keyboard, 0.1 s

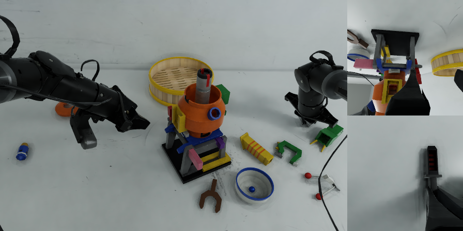R 402 497 530, 37 89 26, 58 0 -82, 10. L -78 382 419, 61 71 35, -51 1 86, 63. Camera 515, 1 67 74, 100 -1 0

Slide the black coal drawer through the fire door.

R> a1 r11 s1 x10
